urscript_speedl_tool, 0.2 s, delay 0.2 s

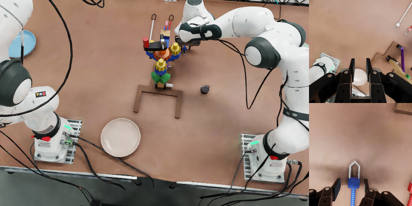R 200 1135 845, 1 100 -1, -100 1 2, 47. L -225 628 704, -10 99 4, 94 8 33, 24. Camera 1153, 1 92 39, 100 -1 0

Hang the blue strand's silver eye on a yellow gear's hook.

speedl(in_tool([-0.002, 0.000, 0.002, 0.00, 0.00, 0.00]), a=5) # right
rq_move(121) # right
speedl(in_tool([0.000, 0.000, 0.000, 0.00, 0.00, 0.00]), a=5) # left
rq_move(188) # left
